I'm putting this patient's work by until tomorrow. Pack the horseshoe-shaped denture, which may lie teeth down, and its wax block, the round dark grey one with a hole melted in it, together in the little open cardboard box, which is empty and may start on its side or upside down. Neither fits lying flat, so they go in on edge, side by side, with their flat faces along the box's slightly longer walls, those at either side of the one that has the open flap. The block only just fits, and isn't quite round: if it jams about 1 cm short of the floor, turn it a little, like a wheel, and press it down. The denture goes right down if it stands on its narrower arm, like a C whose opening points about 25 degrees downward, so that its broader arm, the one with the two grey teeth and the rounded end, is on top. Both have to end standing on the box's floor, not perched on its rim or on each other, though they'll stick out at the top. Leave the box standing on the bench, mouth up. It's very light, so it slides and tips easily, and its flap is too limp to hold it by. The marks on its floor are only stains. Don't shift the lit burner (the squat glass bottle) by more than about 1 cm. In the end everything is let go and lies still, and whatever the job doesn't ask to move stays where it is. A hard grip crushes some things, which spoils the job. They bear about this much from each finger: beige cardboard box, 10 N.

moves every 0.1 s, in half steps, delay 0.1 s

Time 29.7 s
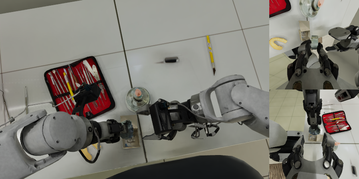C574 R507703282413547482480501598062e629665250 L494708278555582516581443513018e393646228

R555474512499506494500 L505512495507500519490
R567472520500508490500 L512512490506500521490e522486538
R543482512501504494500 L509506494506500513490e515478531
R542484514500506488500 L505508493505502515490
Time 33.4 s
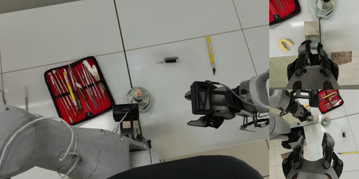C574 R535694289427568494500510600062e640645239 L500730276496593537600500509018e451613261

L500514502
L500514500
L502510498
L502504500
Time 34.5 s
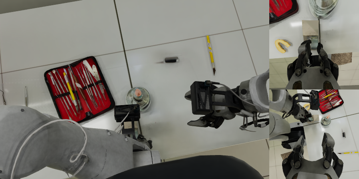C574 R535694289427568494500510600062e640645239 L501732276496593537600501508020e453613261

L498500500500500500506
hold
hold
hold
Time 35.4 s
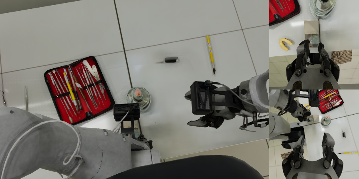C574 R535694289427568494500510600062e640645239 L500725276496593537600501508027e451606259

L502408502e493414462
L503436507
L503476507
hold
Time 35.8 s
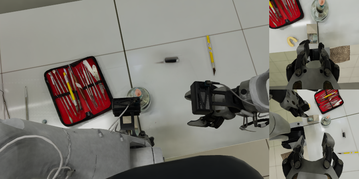C574 R535694289427568494500510600062e640645239 L500713276496593537600501508027e450597255

hold
hold
R475506489499506492520 L473492493497500493500
R451510479497512483520 L446486486495500485500
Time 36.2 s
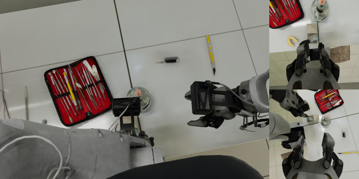C574 R535695289429570496504510599070e639647241 L499713276499593536600498507027e445596253

R435506466495508483512 L428484481493498481500
R457502478497502491500 L454492486494498489500
R457502478497504493500 L454492486494498489513
R451510479497510485500 L444486486495502483513
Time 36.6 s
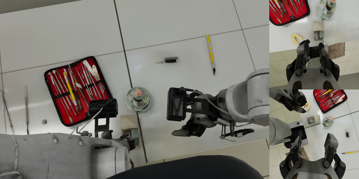C574 R525697285436577499513512598082e634653249 L489710273510594533599488507031e429593247

R435508466495508483500 L426484483493498482508
R457504478497504491500 L453492488496498489500
R457504478497502491500 L455492488496498489500
R451512479497510483500 L444486484493500484500
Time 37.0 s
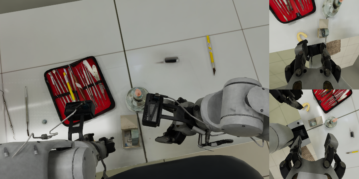C574 R516698281445583501521512597082e624659259 L478708270520594529597477507039e413591236

R435510468497508483500 L428484483493498482500
R459506478497502491500 L455490492498498489500e446506439
R460510483497504491500 L455490490496496489500e449512434
R452518483495512483500e427488556 L446486484493500482500
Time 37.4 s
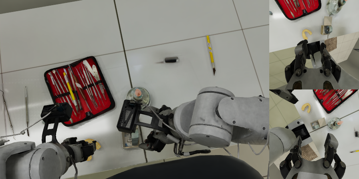C574 R507700278453588503529512595082e611663269 L467706267529592525594468507039e401592221

R438520471495508483500e409478565 L429484487493498481500
R464512487500504490500 L454488498498496487500
R466516488498504487500 L454488496498496487500
R456526486497510483500e420474538 L444486486495500483500
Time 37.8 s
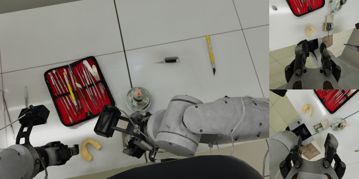C574 R498704274463593503536512593082e597660278 L457703264540589521590457508039e393595206

R443528480497510481500e405464540 L427484489493498482500
R469518492500506488500 L454488498498498489500e485520450
R467522490498504487500 L453490500498496489500e487520457
R457534488495510483500e422474516 L443484488495500483500
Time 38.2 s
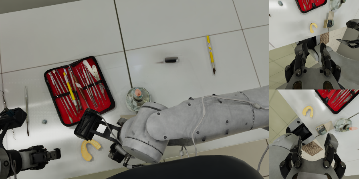C574 R490708271473596503543510590082e582656283 L447701261550585517585448510039e390597194

R448538485495510481500e406468516 L425484489495498483500
R470522499500506488500 L452492495497498491500
R470526497500506490500 L452492495496498489500
R463538493497512485500 L445486488495500483500
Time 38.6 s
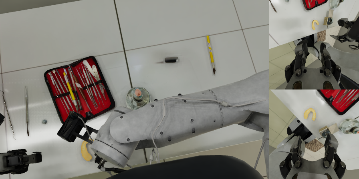C574 R482714269482598502550507586082e568652285 L436698258559579513579439511039e389599189

R457542488497510483500e418478495 L433488490495496485500
R471532491498506487500e440470497 L452492493496498491500
R477526504502506488500 L476498500
R477526502500506490500 L494498501
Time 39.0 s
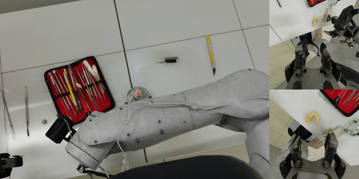C574 R475720268492600501556504583082e556650284 L426696257565576512574434514039e389600188

R480524496497506491500
R485522495497504493500e465482492
R489518496499504494500e469474494
R491512504503502494500
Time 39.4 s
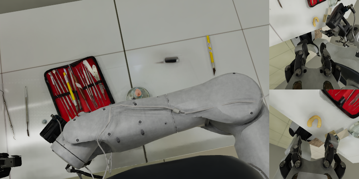C574 R472724267497600499559503581082e549649282 L427696257565575512574434514039e389600188

R491512503501502496500
R490512498499502496500
R491514496e475486491
R492514497499502496500e477482492
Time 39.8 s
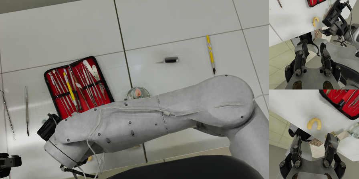C574 R469726266499600497560503580082e545647281 L426696257565575512574434514039e389600188

R497506506
hold
hold
hold
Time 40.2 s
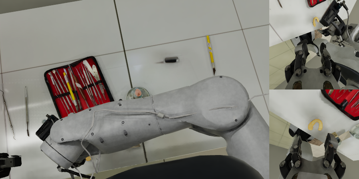C574 R469727267501600498561501579082e543646280 L426696257565575512574434514039e389600188

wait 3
R504524503
R505540505500502500500
R510544502500504498500
R506536501
R504530499
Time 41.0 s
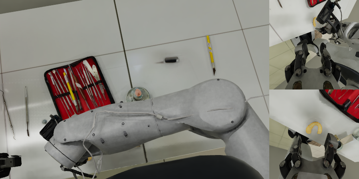C574 R470735268501600500562500578082e543649279 L426696257565575512574434514039e389600188

R501524496
R501516496
R500512498
R500514498
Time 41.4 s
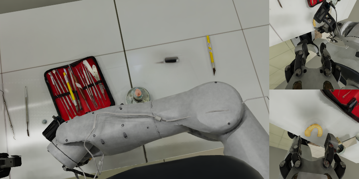C574 R470738268501600499562500578082e543651279 L426696257565575512574434514039e389600188

R500516498
R501516496
R500516498
R501510496498500500464
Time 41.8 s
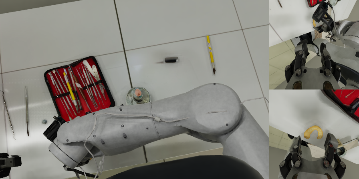C574 R470740268501600500562500578082e543653278 L426696257565575512574434514039e389600188

R501504496498500500464
R498502498498500502476
R498502498500500502486
R500502498500500500486
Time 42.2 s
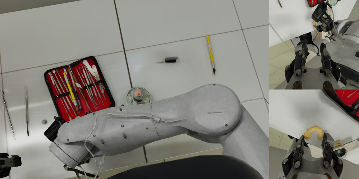C574 R470741268501600499563500578062e543653278 L426696257565575512574434514039e389600188

R501502496498500500486
R501502496
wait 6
R502472498500498502490
R504442501
R499422508501500506490
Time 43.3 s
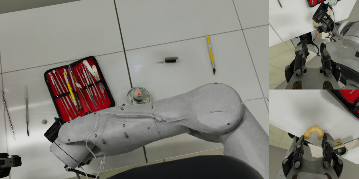C574 R471736267501600497562502578062e545651279 L426696257565575512574434514039e389600188

R497450508503500507490
R504452509500496512490 L521498508
R511436508498494522490 L542496518
R508434514498496522490 L546496516
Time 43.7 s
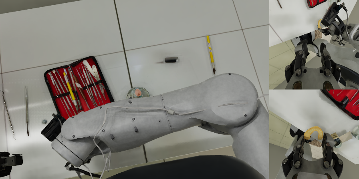C574 R472725268491600497560508580062e552647283 L430696259564576512574435515039e389600188

R512442510497494528490 L552496517
R516446511496492536490 L561494523
R522454512495492538490 L569494525
R523462510496492536490 L569494523
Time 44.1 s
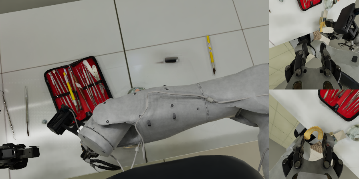C574 R475715270469595493551523583062e571648285 L441694264564576512574435515039e388602192

R523468510494492535490 L569494523
R522470512493492537490 L569494523
R522482512495492538490 L567498520
R522490512496494536490 L566502518
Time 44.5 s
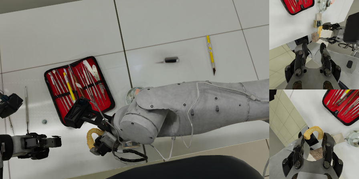C574 R478709272445582486536539585062e590653283 L454693269565575513574434515039e388602200

R517498507496498520490 L539504509
R515504507497498518490 L535508506
R511502506498494524490 L539510511
R516510511496496522490 L539510509e506506534
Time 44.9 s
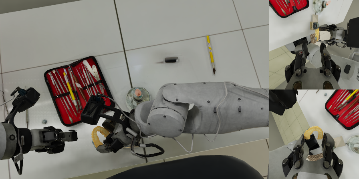C574 R481709273433572481526547585062e601657278 L463694272565575512574434514039e391600208

R509506508498498512490 L524508502e501510518
R505502507 L520508504
R500496502 L520510504
R498496502 L520510504
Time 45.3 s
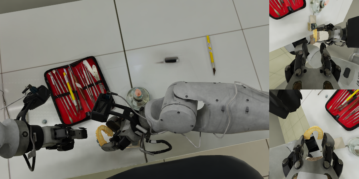C574 R483711273430568479522549584062e605659275 L467695274565575512574434514039e392601213

R498496502 L516508503
R498496502 L514508502
R498496502 L512508502
R497496504 L512508502
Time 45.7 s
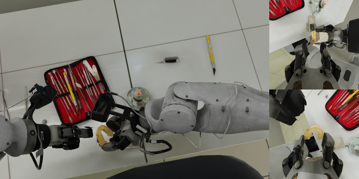C574 R483710273429568479522549584062e605659275 L470697274565575512574434514039e393600216

L513506504
L508504501
hold
hold
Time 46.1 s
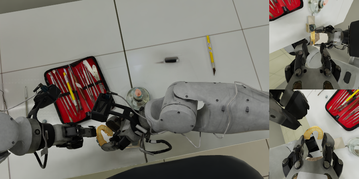C574 R482710273429568480522549584062e605659275 L471697275565575512574434514039e394601218

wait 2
L510518500504498501500
L516530501506498503500
L515526495
L514520499500500502500
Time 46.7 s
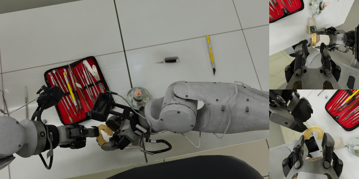C574 R482710274429568480522549584062e605659275 L473701275564576514575435514039e395602221

L514518501
L512516500502500502500
L506508499
L507508497
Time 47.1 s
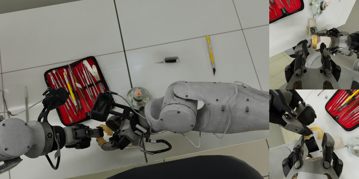C574 R482710274429568480522549585062e605659275 L475704275563576515575436513039e396603224

L508510501
L510512502
L511512504
L508508501
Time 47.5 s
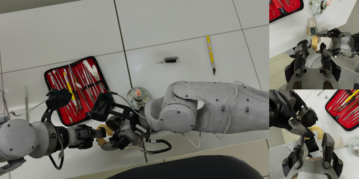C574 R482710274429568480522549585062e605659275 L477706276562577515576436513039e397603226

L502502500498500500467
L500500500500500500467
L500500500500500500479
L500500500500500500490
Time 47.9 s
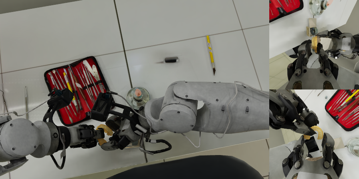C574 R482710274429568480522548585062e605659275 L477707276563577515575436513017e397604227

L500500500500500500490
L500500500500500500490
hold
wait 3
R500500498500500500514
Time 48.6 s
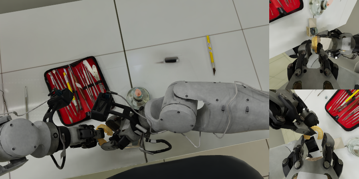C574 R482710274429568480522548585061e605659275 L477707276563577515575436513017e397604227

R500500498500500500511
R502500500500500500508
R502502500
hold
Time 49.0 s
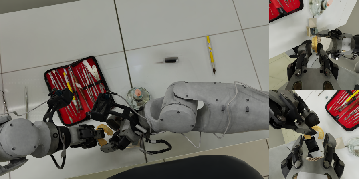C574 R482710273429568480522549585072e606658275 L477707276563577515575436513017e397604227

hold
R515490505
R527478509
R536466513 L504500499503514507490
R542460514 L508500499508530514490
R552458517 L509498504510532514490
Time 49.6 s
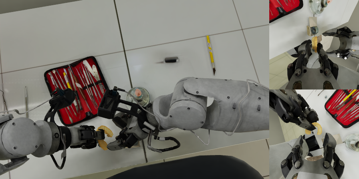C574 R489704275429568479522549584072e611655273 L478707275560579510579439504017e399602229

R557460520 L507496505508526512490
R551466519 L505498505506522509490
R555474522 L505498505509522508490
R563480523e544494461 L506498503508524510490e514496513
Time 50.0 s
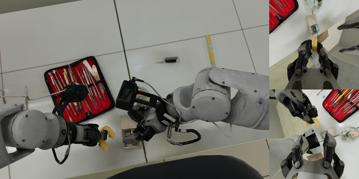C574 R500697278429567479521549584072e620651267 L479707276556583504583445486017e404600233

R563484523e540496460 L506496503506522509490
R563492522 L508498503506520509490
R567500522 L508500501506524509490
R564502526 L508498503506524509490
